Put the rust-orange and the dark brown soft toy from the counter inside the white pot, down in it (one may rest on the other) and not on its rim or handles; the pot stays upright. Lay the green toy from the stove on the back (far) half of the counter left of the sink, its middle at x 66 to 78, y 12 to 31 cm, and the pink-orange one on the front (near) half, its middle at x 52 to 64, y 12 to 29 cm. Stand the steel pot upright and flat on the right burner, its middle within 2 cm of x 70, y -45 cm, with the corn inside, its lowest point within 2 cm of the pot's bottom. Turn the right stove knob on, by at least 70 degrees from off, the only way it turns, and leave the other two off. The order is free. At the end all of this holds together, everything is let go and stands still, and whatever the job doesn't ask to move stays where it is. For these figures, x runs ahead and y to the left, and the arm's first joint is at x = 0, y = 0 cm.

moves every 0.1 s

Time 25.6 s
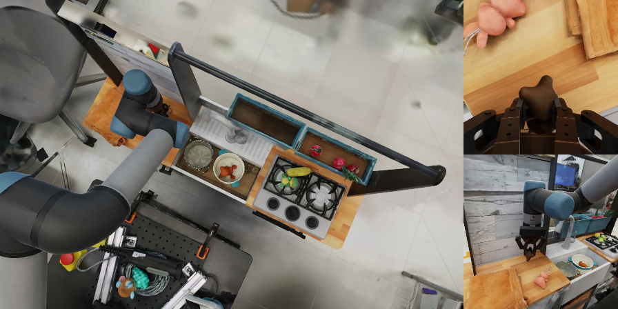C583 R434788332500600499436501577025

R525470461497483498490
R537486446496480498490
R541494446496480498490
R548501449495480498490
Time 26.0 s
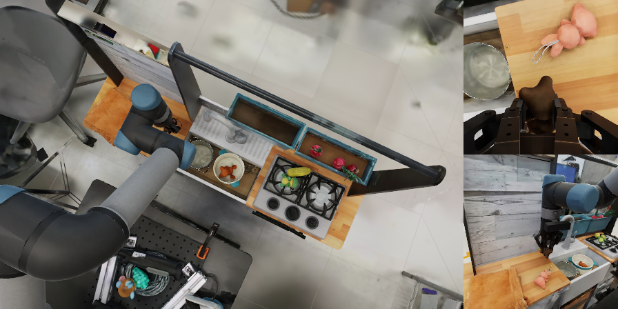C583 R447781313503600494418506557025

R553501454495480498490
R559501460495480498490
R561501463495480499490
R564501468495481499490
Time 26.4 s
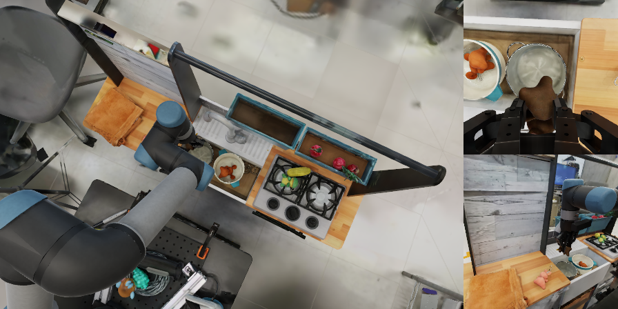C583 R468782299507599488407511534025

R565502470495481500490
R565504471495481500490
R564508471494480500490
R553518474494482500490
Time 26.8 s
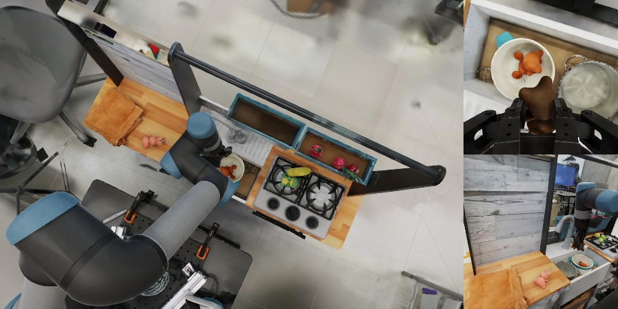C583 R491784288511598484401512509025

R544526478495484500490
R525528485496489501490
R514525491497492501490
R504515496499496500490
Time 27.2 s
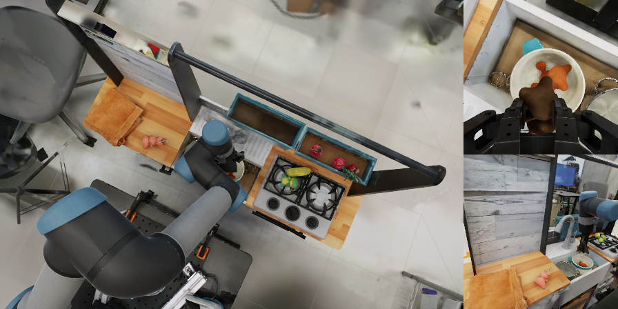C583 R500791283512597481401512496025

R502508498
R501502499
hold
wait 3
R501508498
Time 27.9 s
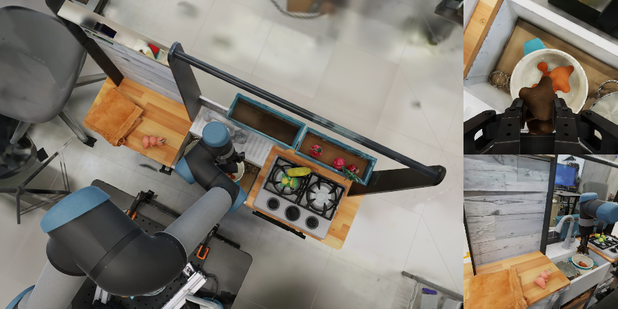C583 R501793283513597482401512494025

R501515498
R503529495
R504537494
R506540493
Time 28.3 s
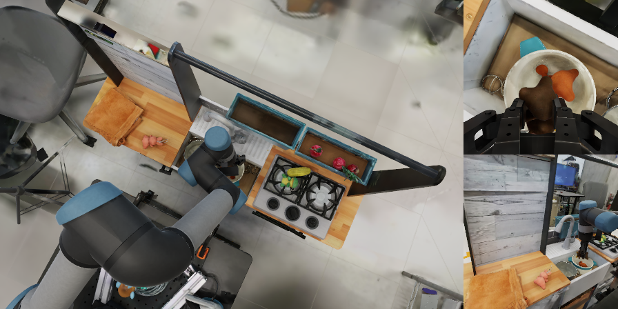C583 R502804281513597482401512494025

R505536494
R504526495
R503519496
R502509498
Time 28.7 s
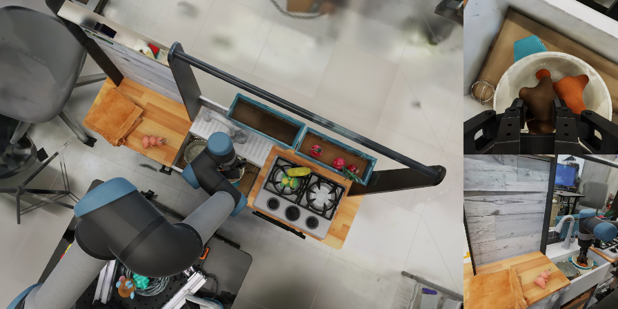C583 R503813280513597482401512494025

R501504499
hold
hold
hold
R500500500500500500521
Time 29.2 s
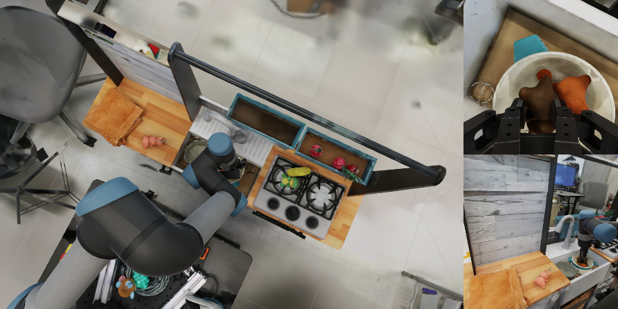C583 R503813279513597482401512494025

R500500500500500500521
R499492502500500500521
R498484503500500500513
R496468506
